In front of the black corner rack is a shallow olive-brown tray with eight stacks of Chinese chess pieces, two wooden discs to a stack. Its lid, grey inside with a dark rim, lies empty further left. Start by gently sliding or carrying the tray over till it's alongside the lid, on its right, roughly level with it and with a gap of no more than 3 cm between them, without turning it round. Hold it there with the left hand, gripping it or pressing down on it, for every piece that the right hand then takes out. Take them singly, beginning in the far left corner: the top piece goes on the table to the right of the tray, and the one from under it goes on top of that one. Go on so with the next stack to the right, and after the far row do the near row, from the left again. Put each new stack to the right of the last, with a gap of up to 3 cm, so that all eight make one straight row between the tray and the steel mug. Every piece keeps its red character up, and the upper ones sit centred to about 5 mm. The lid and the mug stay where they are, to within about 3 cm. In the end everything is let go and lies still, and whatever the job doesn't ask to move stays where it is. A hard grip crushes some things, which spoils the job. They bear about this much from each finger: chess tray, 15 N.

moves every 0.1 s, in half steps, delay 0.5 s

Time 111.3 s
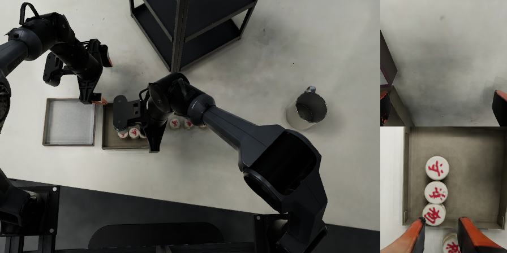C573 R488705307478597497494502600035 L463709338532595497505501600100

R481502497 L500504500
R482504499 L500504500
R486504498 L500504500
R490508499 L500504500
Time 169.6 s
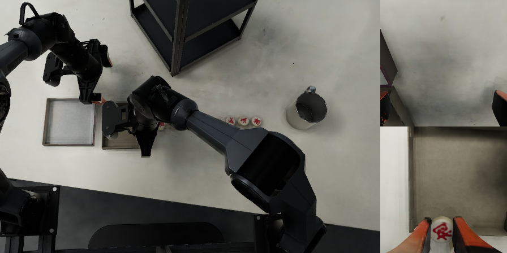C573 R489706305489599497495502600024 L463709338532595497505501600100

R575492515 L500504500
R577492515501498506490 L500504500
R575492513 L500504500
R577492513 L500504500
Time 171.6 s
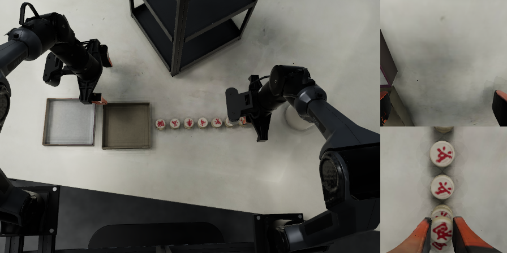C573 R555705315487599497493502600024 L463709338532595497505501600100

R510520499 L500504500
R506520499 L500504500
R504520497 L500504500
R502520498 L500504500
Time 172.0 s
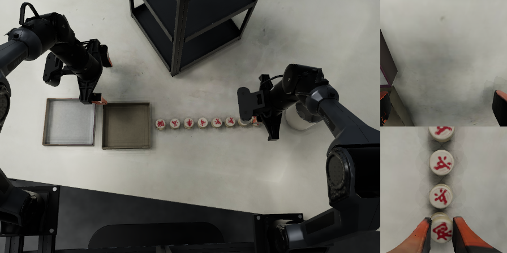C573 R561706316487599498493501600024 L463709338532595497505501600100

R500514498 L500504500
R500508498 L500504500
R500504498 L500504500
L500504500
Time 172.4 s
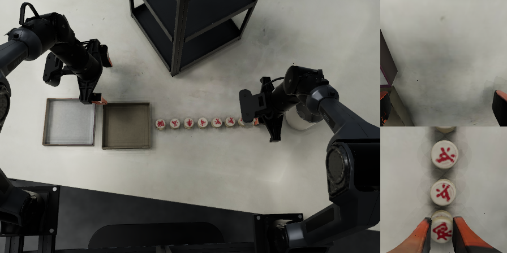C573 R562708315487599497492502600024 L463709338532595497505501600100

L500504500
L500504500
L500504500
L500504500
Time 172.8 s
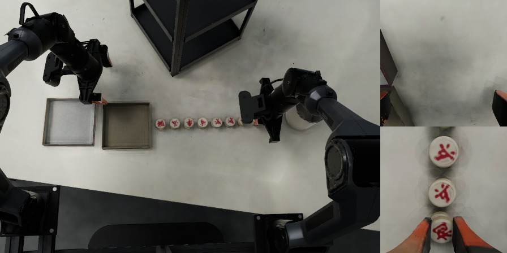C573 R563711316488599497492502600024 L463709338532595497505501600100

L500504500
L500504500
L500504500
L500504498
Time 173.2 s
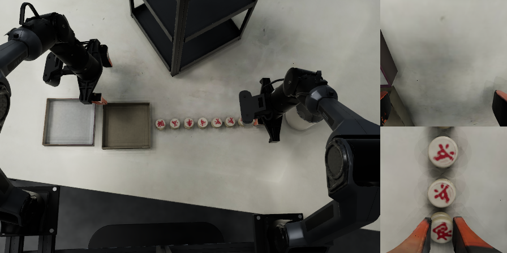C573 R563711316487599497493502600024 L463709338532595497505501600100

L500504500
L500504500
R500500498500500500514 L500504500
R500500498500500500513 L500504500
R500500498500500500508 L500504500
L500504500
L500504500
L500504500
R500478502 L500478500
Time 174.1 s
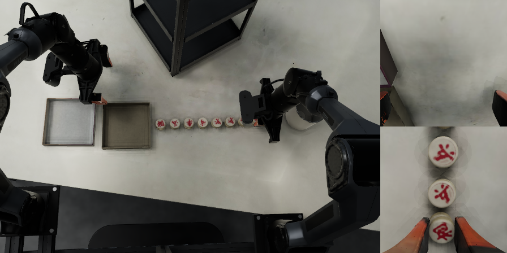C573 R563711315487599497493502600031 L463709338532595497505501600100

R500458502 L500452500
R498428498 L491436495
R498408498 L485420496
R502418471503508504500 L467416495
R508436446501516508500 L450420489506500501500
R509464454501512506500 L459440494506500501500
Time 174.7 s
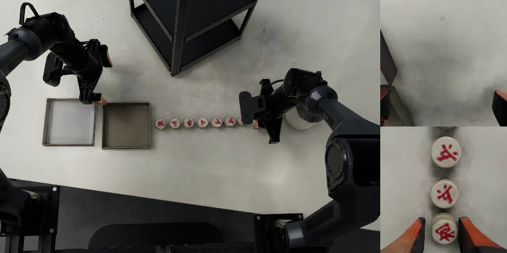C573 R563711315487599496493503600035 L463709338532595497505501600100

R507472452499514508500 L458454488
R503474455501516510500 L455464484
R505472453501516510500 L455464482
R501480467499510508500 L466468489
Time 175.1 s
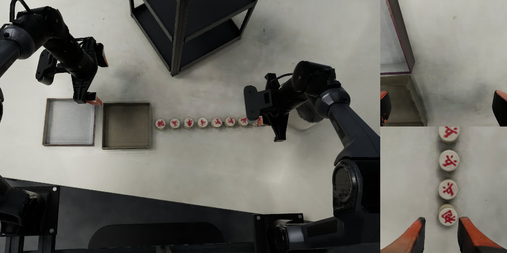C573 R562698312484599498494502600035 L460702335531595495505503600100

R500482474499508506500 L483472494
R500484476501508506500 L494474499
R502484473501508506500 L496474501
R503486477501506504500 L498474500
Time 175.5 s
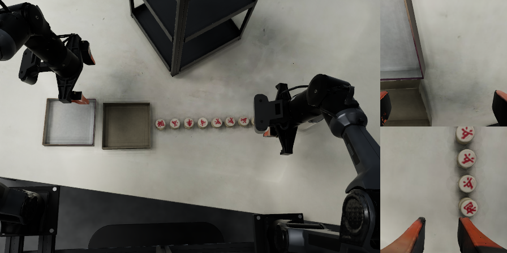C573 R564693304480598499503501600035 L453698333531595496504503600100

R501486480501504504500 L498474500
R501488482501504504500 L498478500
R499488482501504504500 L499484504
R499488482501506504500 L499490506
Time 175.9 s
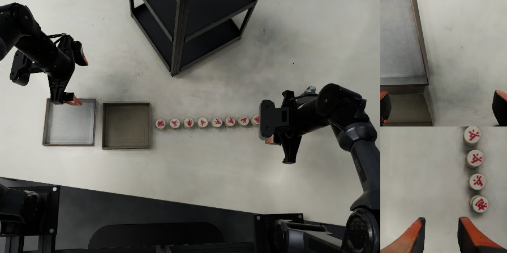C573 R564691300477597500508502600035 L450698333531595496504503600100

R500490486 L501494506
R501492492 L501496504
R499494496
R500496498
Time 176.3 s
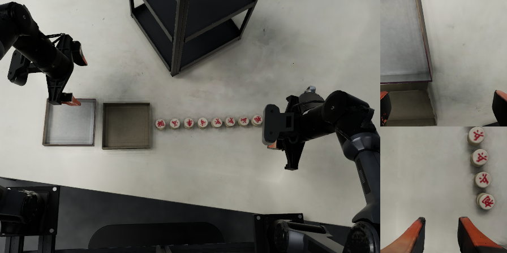C573 R564689297474597501512502599035 L449695332531595496505502600100

R498496498
R500496498
hold
hold
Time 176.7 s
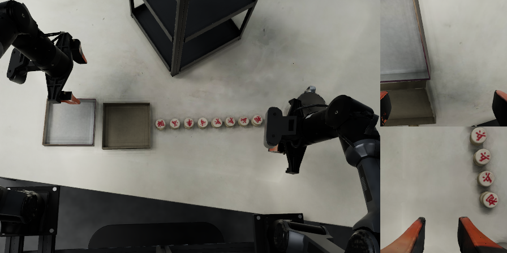C573 R565689295473596502514502599035 L449695332531595497506501600100

hold
hold
hold
hold
hold
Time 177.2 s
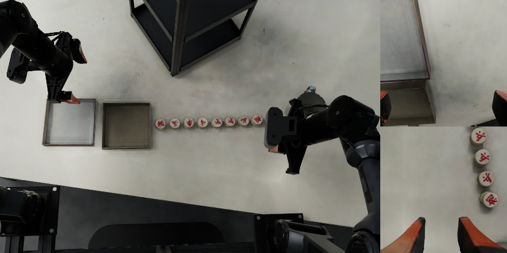C573 R565688295473596502514502599035 L449694332531595497506501600100

hold
hold
hold
hold
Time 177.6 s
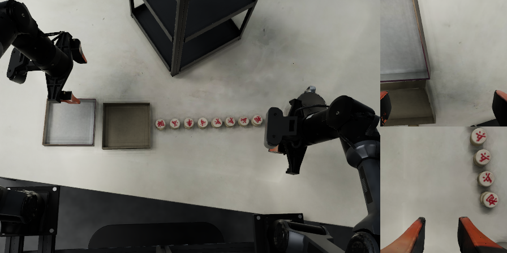C573 R565688294473596502514502599035 L449694332531595497506501600100

hold
hold
hold
hold
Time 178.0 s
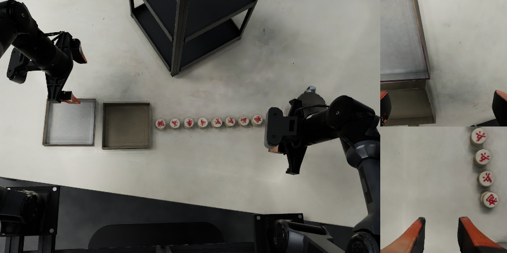C573 R565688294473596502514502599035 L449694332531595497506501600100

done
